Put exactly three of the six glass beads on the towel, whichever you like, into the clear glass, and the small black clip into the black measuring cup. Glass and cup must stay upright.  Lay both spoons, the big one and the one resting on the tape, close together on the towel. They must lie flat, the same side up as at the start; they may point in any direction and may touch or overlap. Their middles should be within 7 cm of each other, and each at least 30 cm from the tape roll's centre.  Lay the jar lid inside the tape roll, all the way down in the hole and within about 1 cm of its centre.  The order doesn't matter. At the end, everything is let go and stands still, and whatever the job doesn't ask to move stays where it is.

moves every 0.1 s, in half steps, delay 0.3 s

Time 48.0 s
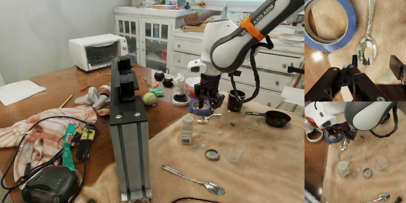C531 R555609413501600500551500414055e620474343

R496498507
R496496507
R496494507
R495494505
R495494505
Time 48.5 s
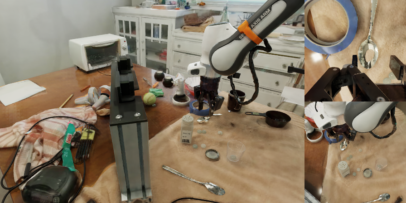C531 R556612413501600500551500414055e619475344

R495494505
R495494505
R495494505
R497494503
R498496502
hold
R497500495
R497500495
R497500495
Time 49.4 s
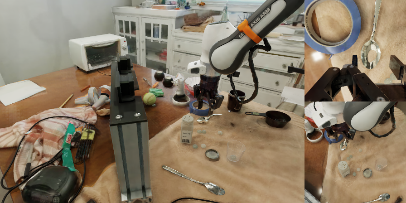C531 R555611415501600501553500415055e619475345

R497500495
R497500495
R497500495
R497500495
R499500496
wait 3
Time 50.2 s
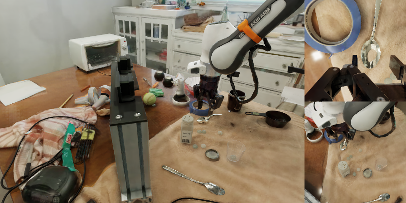C531 R555611414500600501553500415055e620475345

R500518498498498500500
R500532498
R500536498
R498538502500496500500
R495536503
R495530503
R495526503
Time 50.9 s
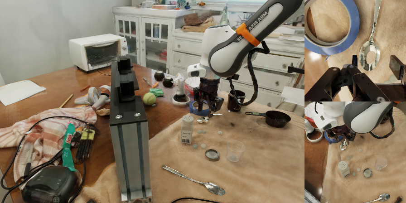C531 R556614414501600499554499416055e618476346

R495516503502498502500
R495514503
R495512503
R496514501
R496516499
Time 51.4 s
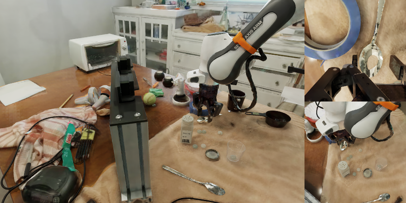C531 R556620413501600499555499417055e616478348

R496514499
R498508500
R498504502
hold
hold
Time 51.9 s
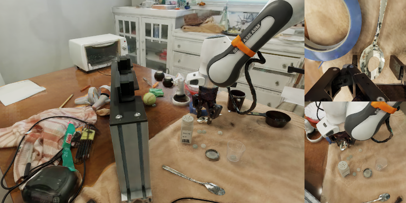C531 R555622413501600499556499417055e615479349

hold
R498500502502500502460
R498500502502500500460
R500500500500500500460
R500500498500500500460
R500502498500500500463
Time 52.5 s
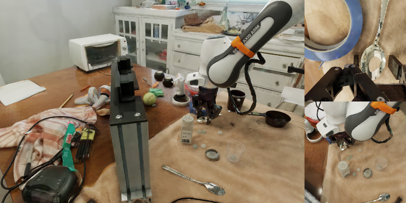C531 R555622413500600500556500417046e615479349

R500502498500500500463
R500502498500500500463
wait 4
R493496494
R484492488
R479482485
R477472485
R484446490
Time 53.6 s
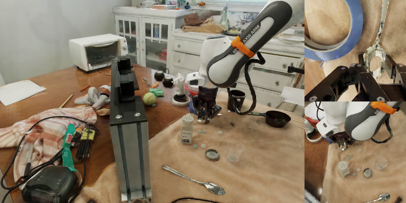C531 R555622413500600500556500417037e615479349

R492424492
R496386483498510498490
R494356472499514496490
R483348445499528496490
R472352420499538496490
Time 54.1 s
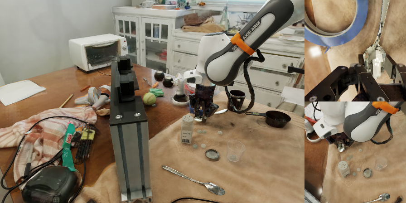C531 R551618412499600500557501418037e616478347

R469386407499544496490
R470418403499546494490
R484450421499540494490
R488472422499542494490
R488480422499544494490
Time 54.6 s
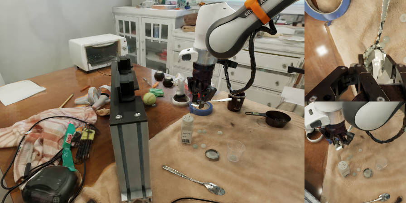C531 R543595403497600500542501409037e623470337

R496482434502538492490
R491484428502538492490
R486484423502542492490
R494486435501536494490
R491492430501538494490
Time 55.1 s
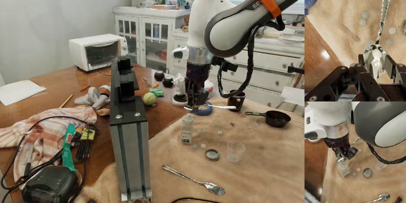C531 R535591389497600499519499402037e623469332

R489498428501542494490
R493500439503538495490
R489512436503538495490
R485524437503538495490
R484530443505536495490
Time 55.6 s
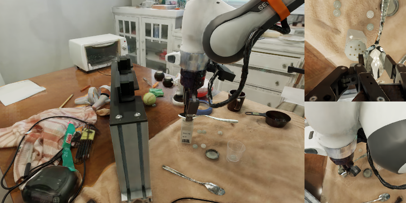C531 R528592377498600498496498400037e622469329

R480550451505534497490
R481566457505532497490
R482578459505530497490
R489562473505522497490
R494562482505516497490
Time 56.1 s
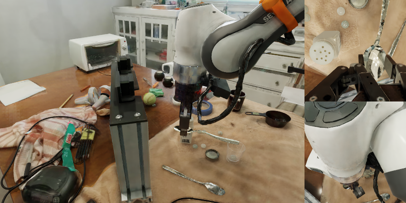C531 R523597364499600498475497403037e618470328

R498558491505512497490
R501556496505512497490
R501552496505510497490
R500542498507508497490
R500534500507506497490
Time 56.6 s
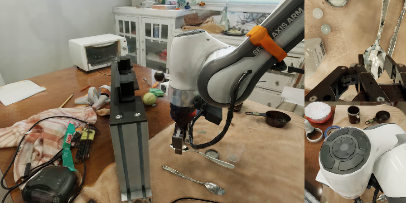C531 R520610359499600497464497407037e611474329

R502526502507504497490
R501520504505502497490
R503516507505502497490
R503512507504502499490
R501512506506502499490
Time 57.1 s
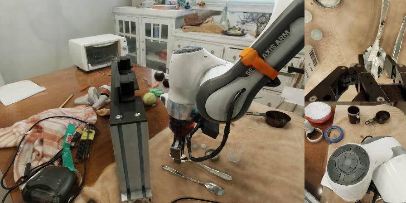C531 R520618357499600497462497408037e606477330

R501512506506502499490
R503512507505502497490
R505508507505502497490
R503502507505502497490
R501500506505502497490
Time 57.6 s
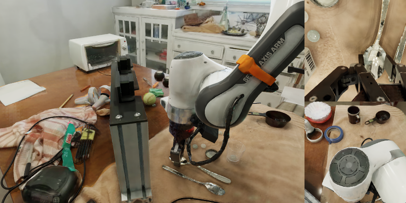C531 R520621357499600498462497408037e604479331

R501500506505502497490
R501500506505502497490
R501500506505502497490
R501500506505502497490
R501500506
R503500507
R503500507
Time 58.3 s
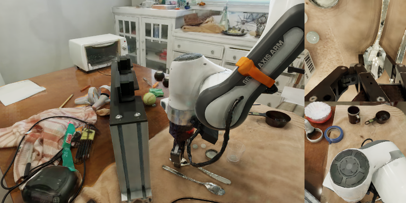C531 R520622357499600498461498408037e604479331

R503500505
R503500505
R503500503
R503500503
R503500503
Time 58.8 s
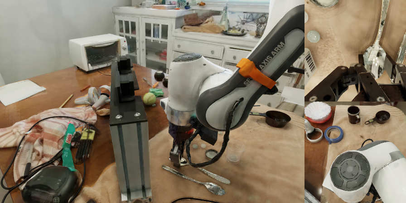C531 R520622358500600499461499408037e604479331

R504500501
R504498501500500498514
R504498501500500498507
R504498499500500500507
R504498499
R503476497
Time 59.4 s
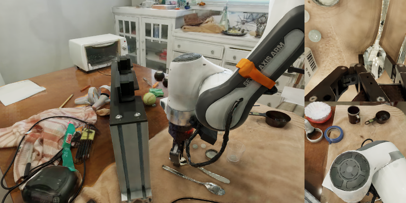C531 R520622358500600500461500408041e604479331

R503454497
R522424501500504500500
R542400505498506500500
R574410510498510500500
R600432512498514500500
R609460507498516500500
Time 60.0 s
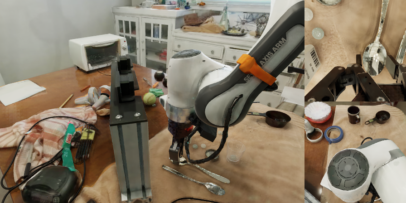C531 R520618359500600500460500408044e606478330

R611478516498516500490
R600484520498516502490
R587486523497514503493
R566486518499512506500
R547492518499508506500
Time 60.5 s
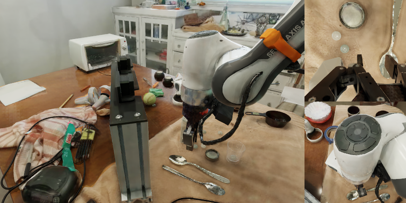C531 R533610365502600501453502412038e616471328

R532498515498506508500
R523502515498504508500
R517504514498504508500
R516504512499502506500
R512506511499500506500
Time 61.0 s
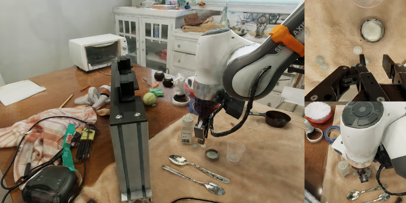C531 R542610370503600500447502415034e620469329

R510508510499500506500
R510510512499500506500
R510510512499500506500
R507506508499498506500
R503504503498498508500
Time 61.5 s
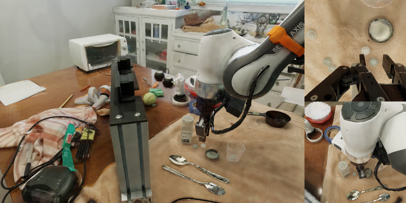C531 R544611374503600501444502417034e621469330

R502502498498498508500
R503500497499498506500
R503500495497496505500
R503500495497496505500
R503500495497498505500
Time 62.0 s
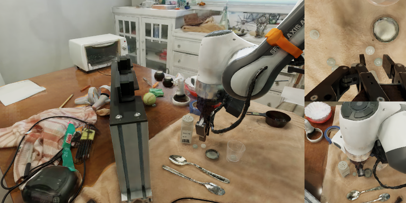C531 R545612375503600501443502418034e620469330

R503500495497498505500
R503500495497498505500
R503500495497498505500
R503500495497498505500
R503500495497498505500
R503500495499498506500
R503500495
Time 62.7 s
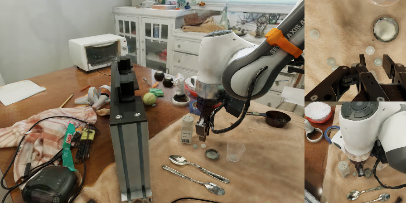C531 R545612375503600501444502417034e620470330

R503498495
R502496492
R500494492
R500494492
R500494492
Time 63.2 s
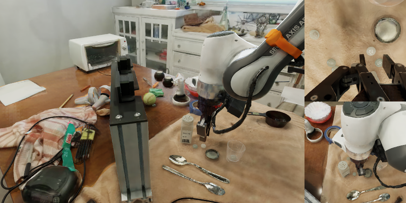C531 R545612376501600500444501417034e620469331

R500494492
R499494494
R501494496
R502494498
R502494498
R502496498
R502496498
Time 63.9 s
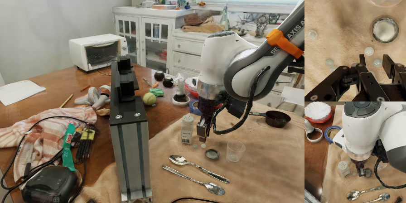C531 R545612375500600500445500417034e621469330

hold
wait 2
R502516500
R502528502
R503538503
R501544504
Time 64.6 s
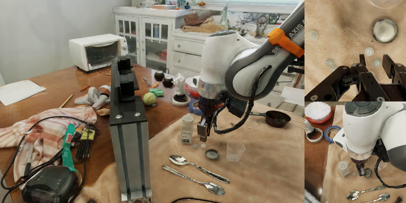C531 R545612375500600500445500417034e621469330

R499536504
R495534503
R495530503
R493530503
R495528503
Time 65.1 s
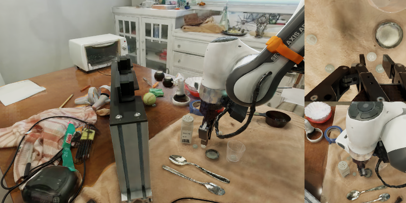C531 R546616375499600500444500417034e619470331

R493528503
R494530501
R494526501
R493522503
R493516503
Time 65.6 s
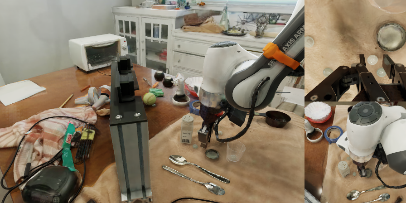C531 R546619375499600500444500417034e617471332

R493514503
R493512505
R493512505
R493512505
R493512505
R493512505
R493510505
R493508505
R493504505
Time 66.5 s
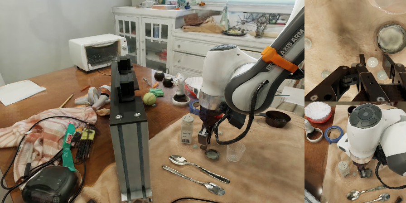C531 R546621374499600500445500417034e616472333

R493502505
R493500503
R493500503
R493500503
R495500503
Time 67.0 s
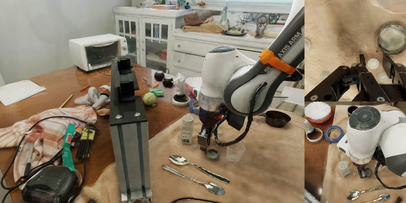C531 R546622374500600500445500417034e615473333

R495500503
R495500503
R495500503
R495500503
R495500503
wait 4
R502500498498500498466
R502498498498500498466
R502498498498500498469
R505500497498500498480
